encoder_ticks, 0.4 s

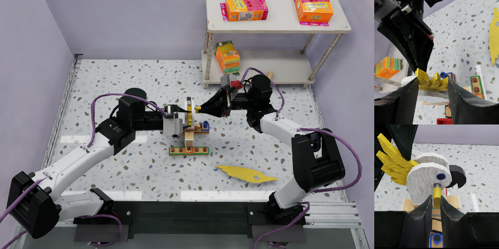R joints 18 92 51 40 -75 -2, 308 -38 229, -3 100 -1, 100 3 1, 10. L joints -36 68 51 -2 43 48, 243 10 265, 16 -96 -23, -83 -1 -56, 43. Camera -170 15 961, 49 0 -87, 0 -100 1
2256,3095,2628,2500,1200,2023,10,1635,2819,2630,2030,2533,2589,43

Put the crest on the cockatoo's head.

2256,3095,2625,2508,1201,2023,0,1635,2819,2630,2030,2533,2589,4
